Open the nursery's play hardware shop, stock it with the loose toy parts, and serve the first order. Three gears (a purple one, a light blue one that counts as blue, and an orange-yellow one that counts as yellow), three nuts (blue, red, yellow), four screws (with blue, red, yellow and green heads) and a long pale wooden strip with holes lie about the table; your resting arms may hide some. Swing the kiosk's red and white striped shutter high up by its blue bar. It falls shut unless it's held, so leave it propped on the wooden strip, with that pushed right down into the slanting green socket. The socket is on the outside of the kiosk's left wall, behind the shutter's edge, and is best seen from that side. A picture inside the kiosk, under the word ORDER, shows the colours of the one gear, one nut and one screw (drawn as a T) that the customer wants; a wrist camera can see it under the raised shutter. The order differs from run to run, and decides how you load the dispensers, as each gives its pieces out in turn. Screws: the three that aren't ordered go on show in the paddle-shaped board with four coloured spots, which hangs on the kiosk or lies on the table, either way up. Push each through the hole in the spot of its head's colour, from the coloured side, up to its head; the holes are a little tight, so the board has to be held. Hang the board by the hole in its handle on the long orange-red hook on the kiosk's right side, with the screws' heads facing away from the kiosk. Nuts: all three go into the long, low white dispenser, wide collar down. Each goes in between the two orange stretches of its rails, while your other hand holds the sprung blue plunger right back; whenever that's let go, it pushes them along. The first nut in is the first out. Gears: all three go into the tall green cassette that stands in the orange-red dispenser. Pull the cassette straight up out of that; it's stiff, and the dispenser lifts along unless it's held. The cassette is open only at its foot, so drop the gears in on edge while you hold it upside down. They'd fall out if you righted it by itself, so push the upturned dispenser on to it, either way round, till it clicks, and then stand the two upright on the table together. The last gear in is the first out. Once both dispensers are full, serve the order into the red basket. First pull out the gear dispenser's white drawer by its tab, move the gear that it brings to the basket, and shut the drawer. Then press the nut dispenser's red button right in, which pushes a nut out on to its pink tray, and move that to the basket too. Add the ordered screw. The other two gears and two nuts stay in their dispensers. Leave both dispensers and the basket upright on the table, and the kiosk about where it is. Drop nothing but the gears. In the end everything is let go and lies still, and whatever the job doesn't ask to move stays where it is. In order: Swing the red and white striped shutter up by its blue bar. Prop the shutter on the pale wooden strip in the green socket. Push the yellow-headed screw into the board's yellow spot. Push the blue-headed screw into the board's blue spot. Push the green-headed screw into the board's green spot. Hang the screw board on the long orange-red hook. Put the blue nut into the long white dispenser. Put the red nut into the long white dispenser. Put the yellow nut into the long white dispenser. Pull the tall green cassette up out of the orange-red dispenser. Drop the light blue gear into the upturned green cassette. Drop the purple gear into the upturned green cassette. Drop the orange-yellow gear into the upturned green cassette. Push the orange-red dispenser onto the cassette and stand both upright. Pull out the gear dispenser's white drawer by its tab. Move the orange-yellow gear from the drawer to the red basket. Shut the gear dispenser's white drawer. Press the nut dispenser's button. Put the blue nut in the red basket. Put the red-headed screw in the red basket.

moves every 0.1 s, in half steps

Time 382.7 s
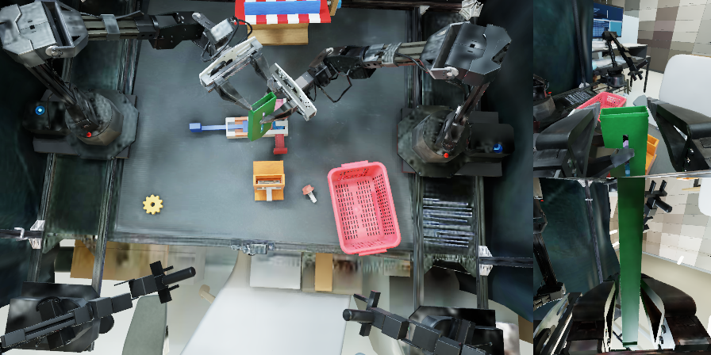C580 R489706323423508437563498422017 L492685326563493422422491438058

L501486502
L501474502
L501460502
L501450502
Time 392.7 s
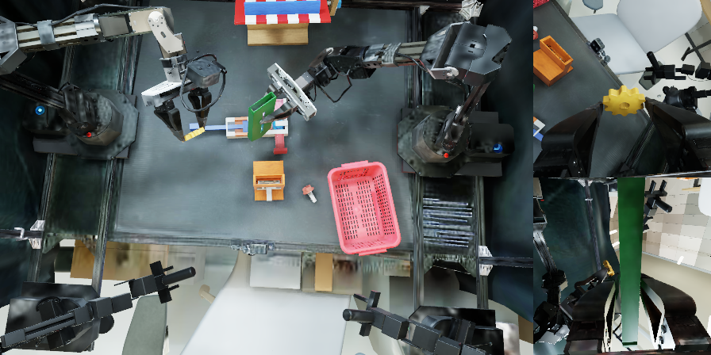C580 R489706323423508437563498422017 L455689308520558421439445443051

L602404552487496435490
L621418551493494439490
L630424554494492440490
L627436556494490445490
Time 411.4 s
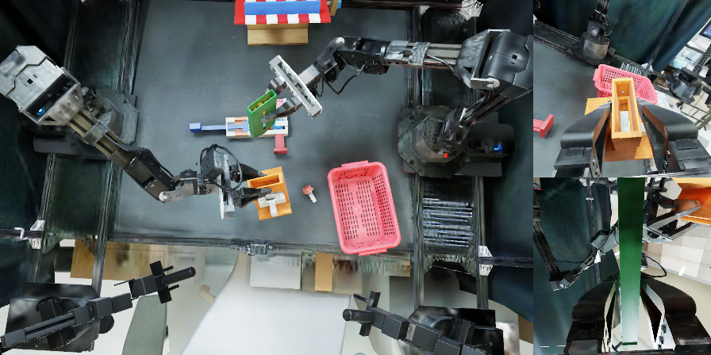C580 R490691319422517440561501421017 L496708284599513509514456411028

L466376460430484464490
L460382465429486467490
L456386470428486468490
L450392475429488470490
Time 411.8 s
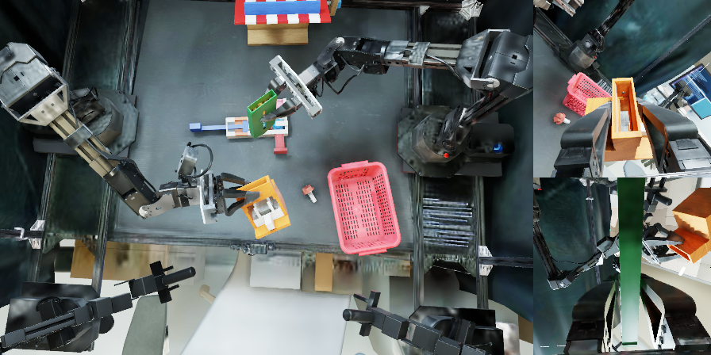C580 R490691319422517440561501421017 L489691279599501517511421439028

L445396478427488471490
L443406482427490471490
L442412488428490473490
L457418502430490472490
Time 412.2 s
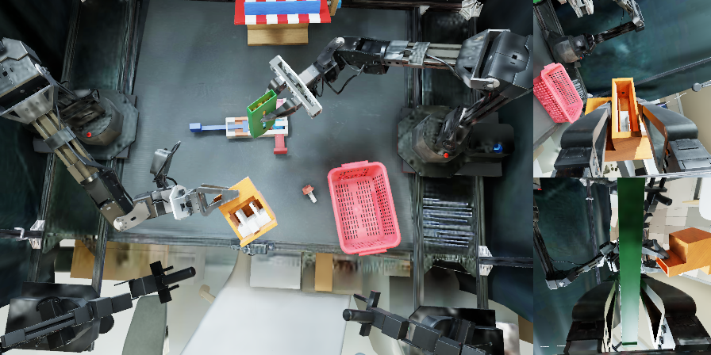C580 R490691319422517440561501421017 L480679277596495526501402479028

L472426516429490470490
L499434536429492467490
L519436550431492463490
L534440564435492461490
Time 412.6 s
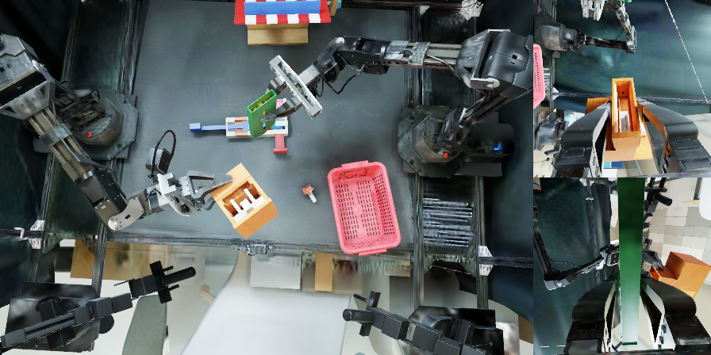C580 R490691319422517440561501421017 L479672281594492534486402516028

L538438573435492458490
L535438576437494454490
L534438574439496453490
L531438577440498452490
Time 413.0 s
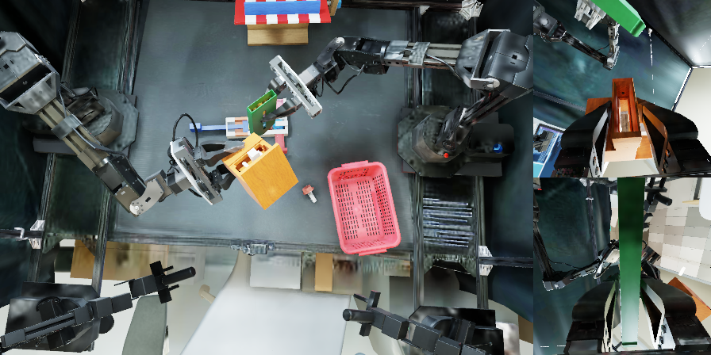C580 R490691319422517440561501421017 L487666297588484545459426553028

L526440577441498449490
L522438578442500448490
L520438579444502447490
L518444579447504447490
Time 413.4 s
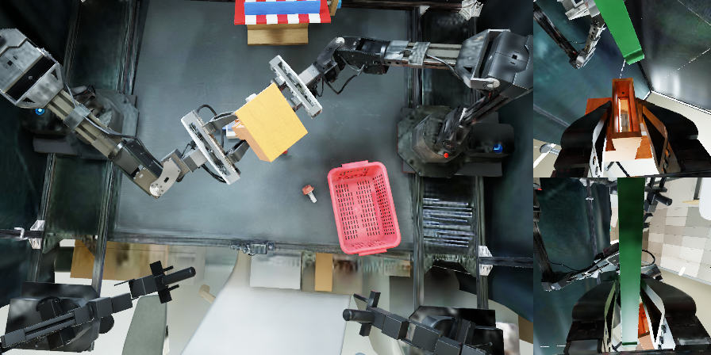C580 R490691319422517440561501421017 L491660311581477554442464573028

L515446578448504446490
L510466562460506455490
L508484549471504464490
L506508523486504481490
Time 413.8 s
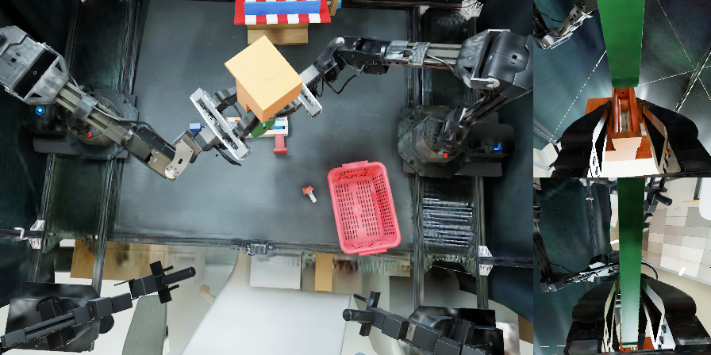C580 R490691319422517440561501421017 L493657323576472559438498578028

L506528508497502492490
L503526498
L502516496
hold
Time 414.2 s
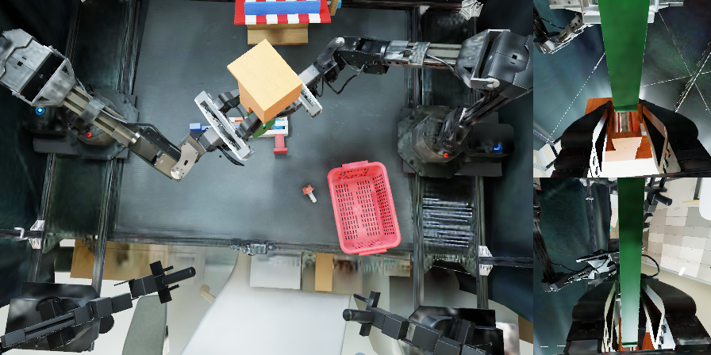C580 R490691319422517440561501421017 L494662323575472559438499578028

L500496497
L500494497
L500494497
L500492497
L499490498
L500492497
L500492497
L499492498
L500492497
L500492497
L500492497
L499490498
L499490498
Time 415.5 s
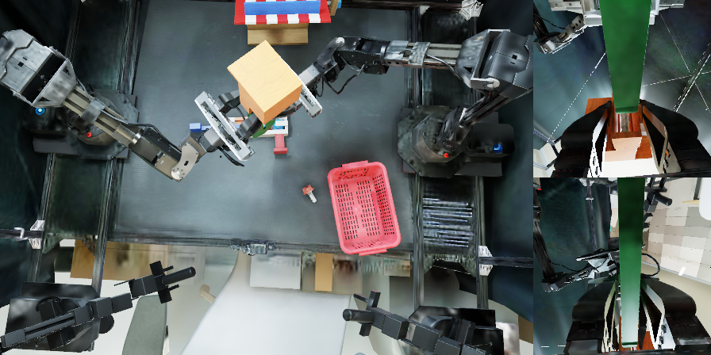C580 R490691319422517440561501421017 L494662323575471559438499579028

L500492500
L500494500
L499494498
L499492498
L499492498
L499494498
L499494498
L499494498
L499494498
L499496498
L500498500
L501502502
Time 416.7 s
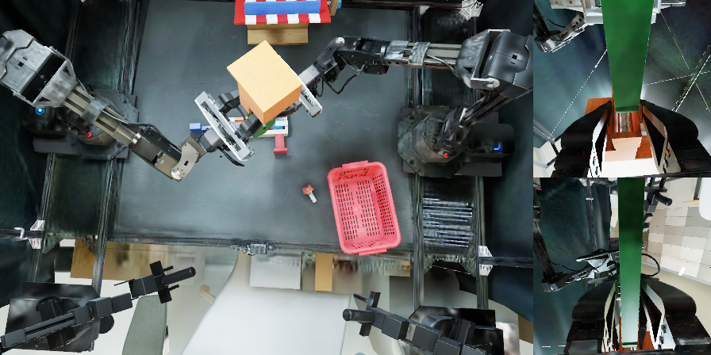C580 R490691319422517440561501421017 L494662323576471559439500579028

L500506500
L500510500
L501516502
L501518502
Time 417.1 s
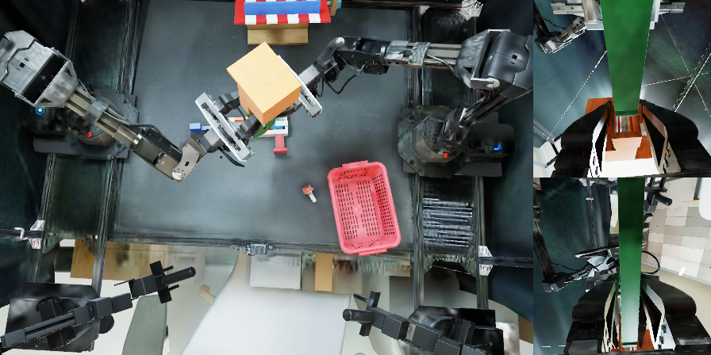C580 R490691319422517440561501421017 L494664323575471559439500579028

L501516502
L501518502501498502490
L501516502
L501518502
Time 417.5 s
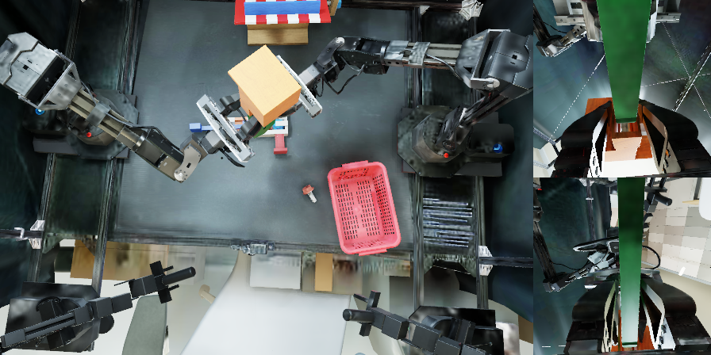C580 R490691319422517440561501421017 L494667323575471559438499579028

L501520502
L501520502
L500518500
L501518502
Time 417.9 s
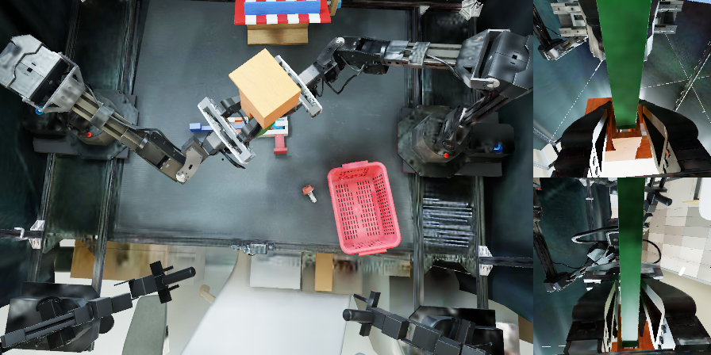C580 R490691319422517440561501421017 L494670323575471559438499578028

L500514500
L501512502
L502510499
L500506500
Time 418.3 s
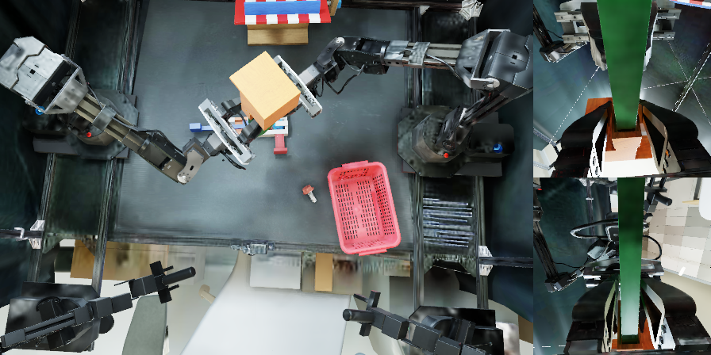C580 R490691319422517440561501421017 L494672323575471559438499578028

hold
hold
hold
L501502502
L502504499
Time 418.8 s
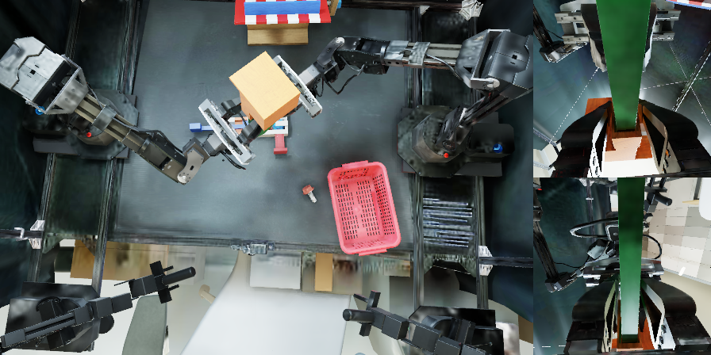C580 R490691319422517440561501421017 L494672323575471559438499578028

L501504502
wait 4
L500502503
R500498500 L500504503
L500510500
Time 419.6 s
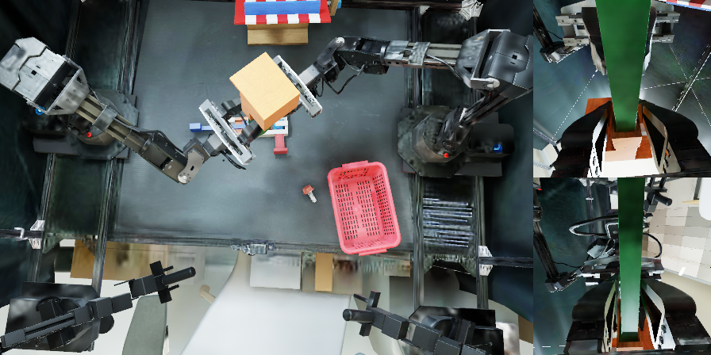C580 R490691319422517440561501421017 L494673323575471559438499579028

R500498500 L500516500
R500496500 L500520500498502501490
R500494500 L500522500
R500492503 L500522500
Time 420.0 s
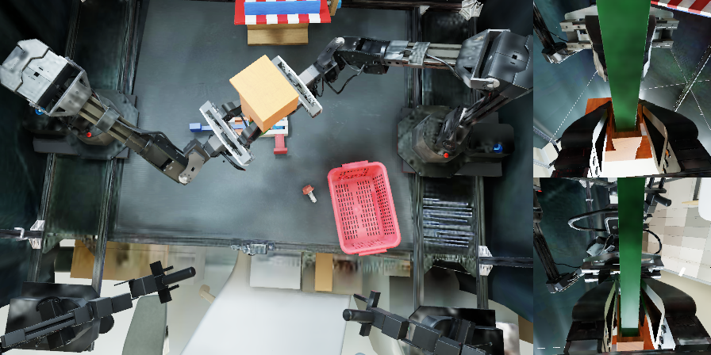C580 R490691318422518440562500421017 L494675323576470558439500579028

R500488500 L501524502
R498488501 L501522502
R498486501 L501518502
R498488501 L500512503
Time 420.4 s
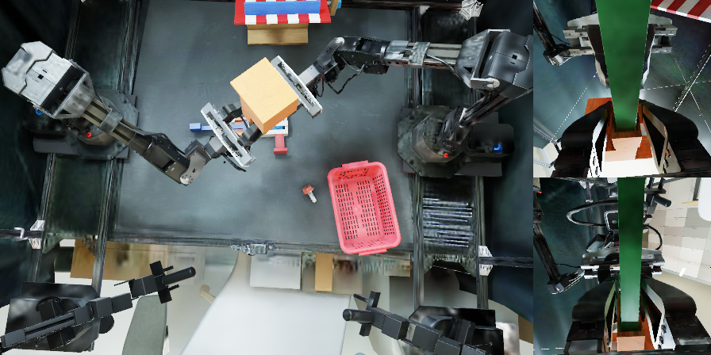C580 R490691318423518439562500421017 L494677323576470558439500579028

R500488503 L500512500
R498488501 L500510500
R498488501 L500512500
R498488501 L500510500
R498486501 L501510502
R498490501 L500506500
R498492501 L500504500
R498494501 L500500500
R498496501 L500498500
R498496501
R500494500
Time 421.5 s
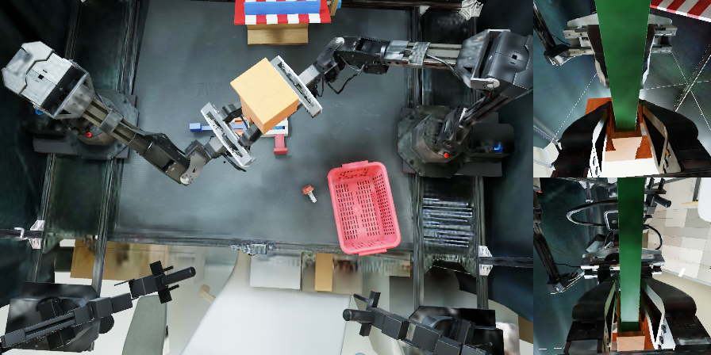C580 R490691318423518440562501421017 L494677323576470558439499579028

R498496501
R498494501
R498494501
R500496500
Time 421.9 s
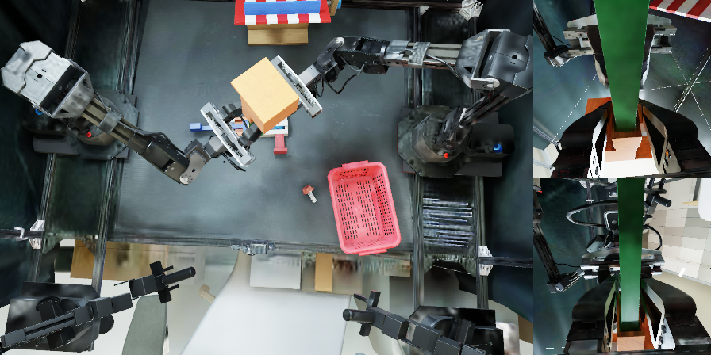C580 R490691319422518440561500421017 L494677323576471558439499579028

R500496500
R498496501
hold
hold
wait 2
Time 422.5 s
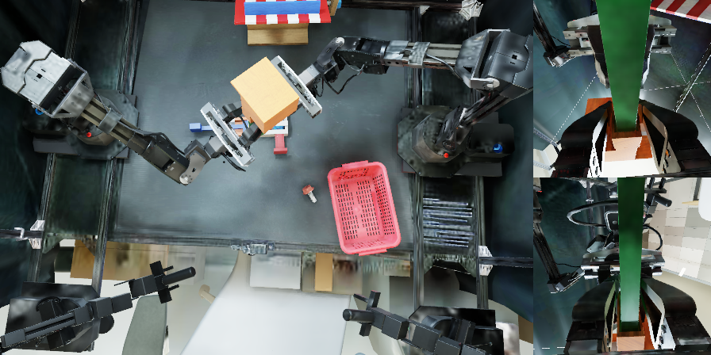C580 R490691319422518440561500421017 L494677323576471559439500579028

R500498500500502500522
R500498500500500500522
R500498500500500500516
R502500499 L500496497
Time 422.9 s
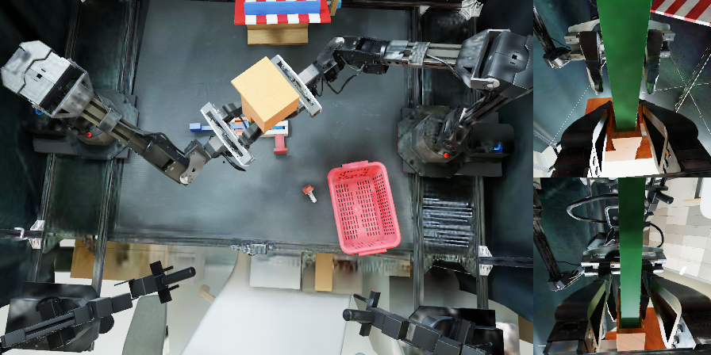C580 R490690319422517440561500421038 L494678324576472559438500579028

R503504500 L499496498
R502506499 L499496498
R504504499
R503506498
R503506500
R503506500
R503506500
R503506500
R503506500
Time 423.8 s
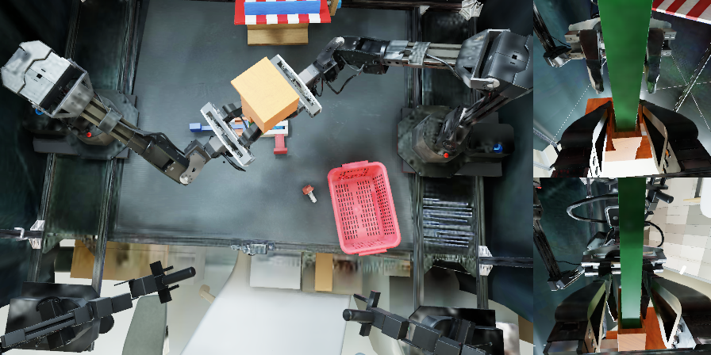C580 R490690319422516440561500421038 L494677323576471559439500579028

R508504504
R513504508
R523500518
R533502528
R543502538
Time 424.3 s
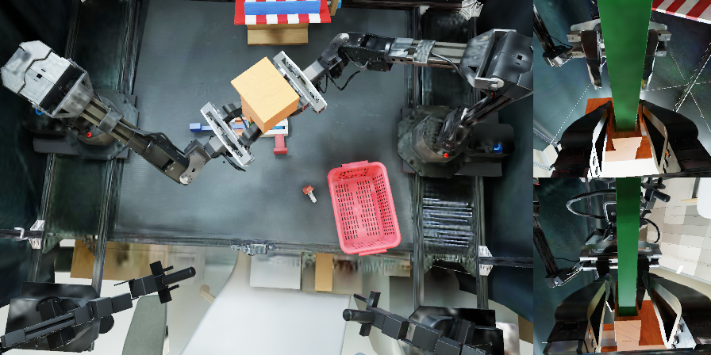C580 R493688320423516439562502422038 L494677323576471559439500579028

R548504542
R547504538
R545506534
R534508527
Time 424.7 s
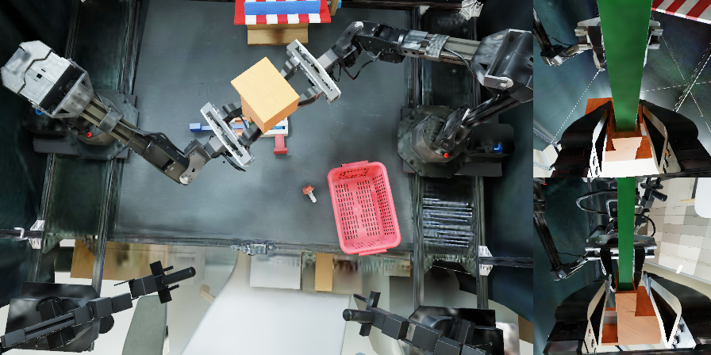C580 R500687326422516439562502422038 L494677323576471559439500579028

R526508523
R517512513 L490496503504498505490
R511514509 L479494505509494509490
R506514508 L457490512517488520490
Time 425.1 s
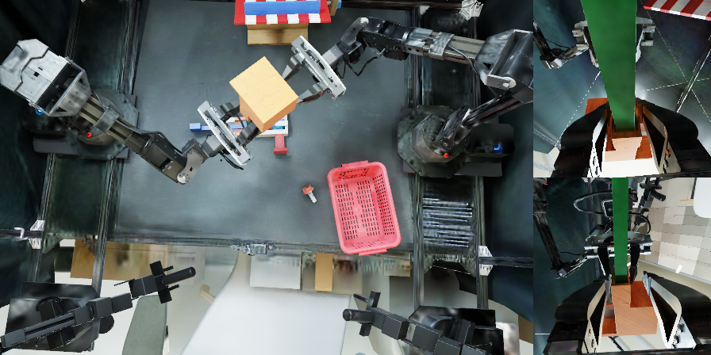C580 R502686327422516439562502422038 L493677324576472559437495578028

R505514506 L440488516523482528490
R505514506 L424492521529480536490
R505514506 L417496528531478539490
R505514506 L415504532532478544490
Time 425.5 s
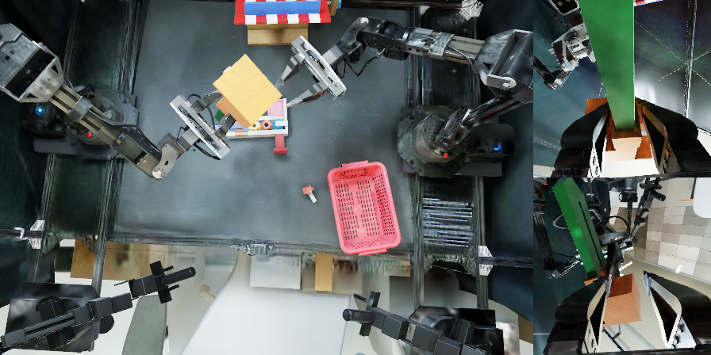C580 R502686327422516439562502422038 L479675328573477564432464564028

R505514506 L415510537533478545490
R505514506 L425520537534480547490
R505512506 L435526537534480550490
R502508503 L457534536535482551490
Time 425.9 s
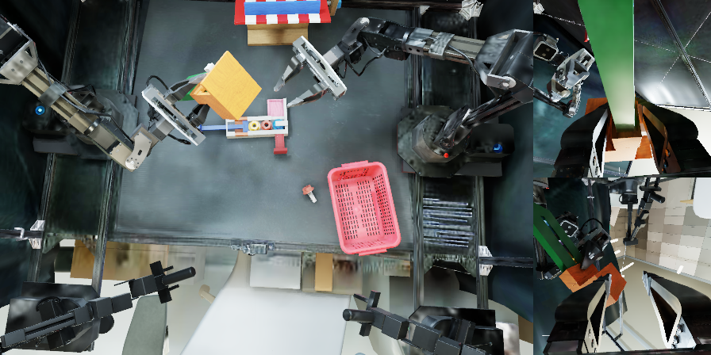C580 R503688328422517439562501421038 L467676334570483569439437547028

R500504503 L476538532535484551490
L496542532535486551490
L510548535534486554490
L515550538534484554490
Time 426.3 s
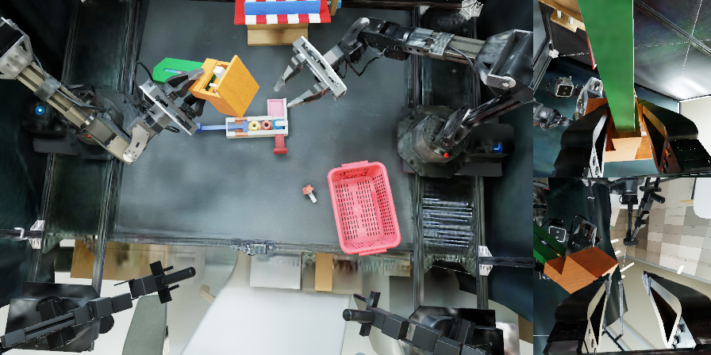C580 R503688328422517439562501421038 L464682340568491573462411524028

L515552538534484554490
L515554538534486557490
L514556539534488557490
L511556539532490558490
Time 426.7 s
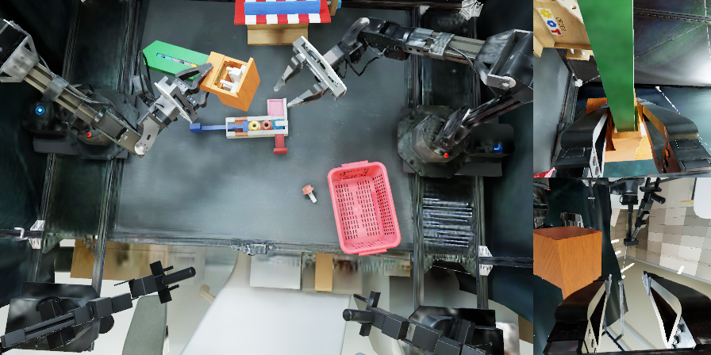C580 R503688328422517440562501421038 L466688346564496577488401505028

L509556540532490561490
L508556541532490561490
L506558543529490560490
L502558543527490562490
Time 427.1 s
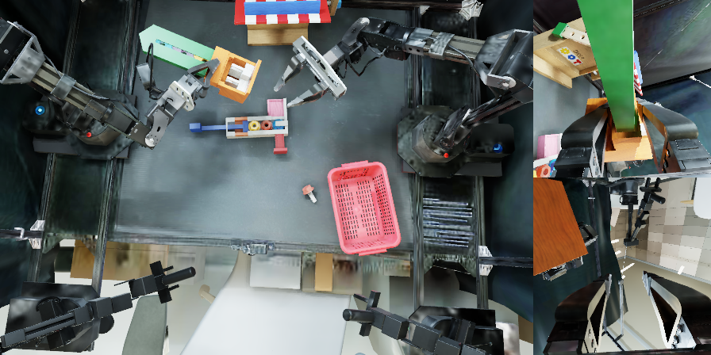C580 R503688328422517440562501421038 L467697354559504581527405485028

L499558543527492562490
L497558544526494563490
L496558545524494564490
L492558547524494564490
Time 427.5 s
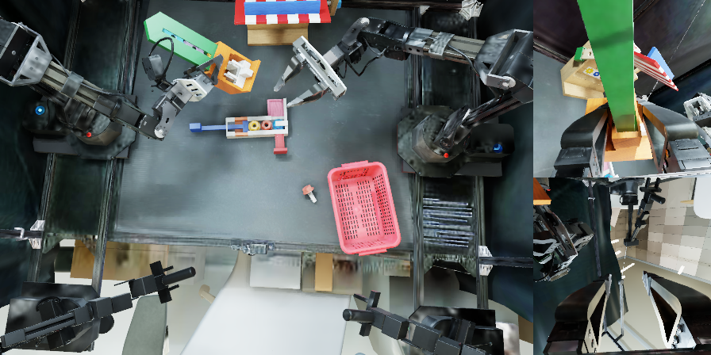C580 R503688328422517440561501421038 L466703361554510584556422474028

L491558546521496564490
L488558545520498565490
L486558545520498565490
L481558546517498564490
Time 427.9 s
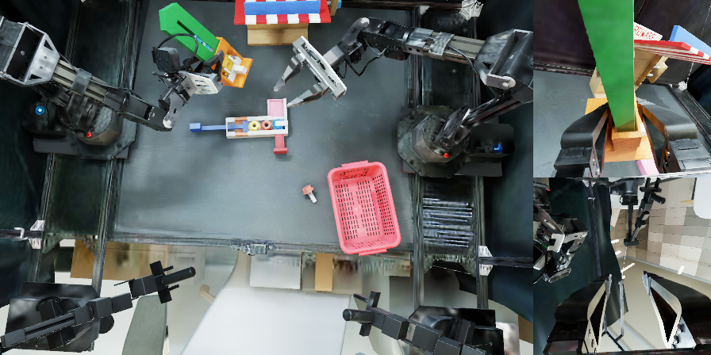C580 R503688328422517440561501421038 L465711369547518586581452466028

L480556544515500565490
L479558542513500562490
L481560539511502556490
L484562529506500543490
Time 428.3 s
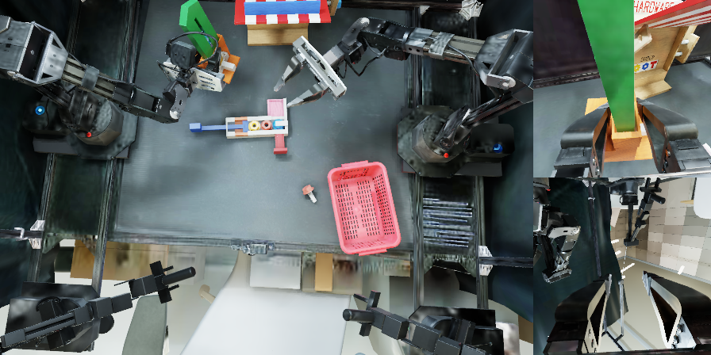C580 R503688328422517440561501421038 L461720376539527588592489462028

L488564521503500532490
L491564511502500520490
L495560506501500512490
L495550504500500507490
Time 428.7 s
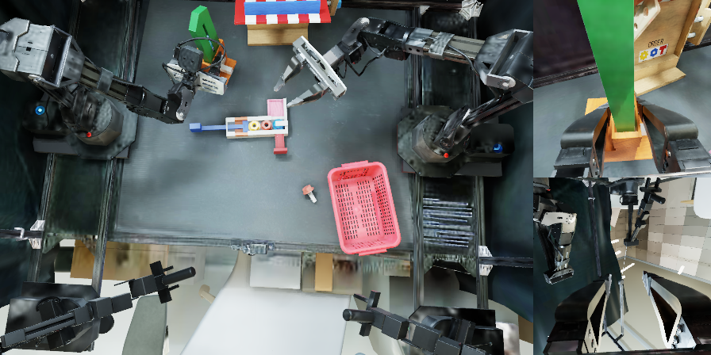C580 R503688328422517440561501421038 L461728378537529588592498462028

L495538504
L494526505
L492518506
L492514503
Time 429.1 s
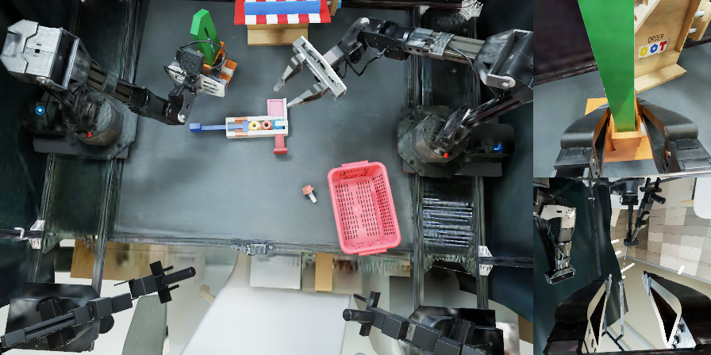C580 R503688328422517440561501421038 L461731378538529588592499461028

L491514504
L492514503
L494514505
L492514503
L492514503
L494514505
L494514505
L494514505
L494514505
L492514503
L494512502
L497510502
L494508502
L497508502
L497508502
L497508502
L497508502
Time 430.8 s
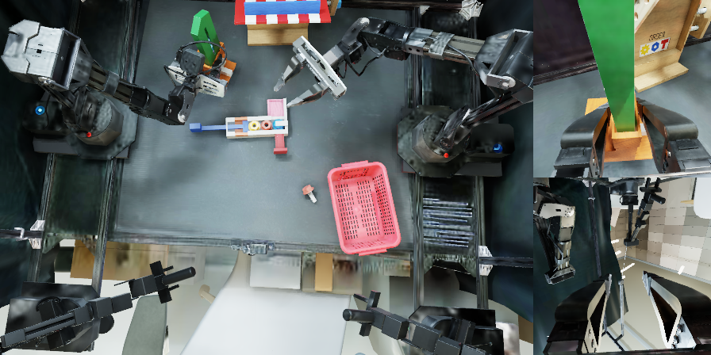C580 R503688328422517440561500421038 L460732378537529588592500461028

L494508502
L495506504
L496504501
L497504502
hold
L497504500
hold
L497504500
L497504500
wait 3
L497506500
L497508500
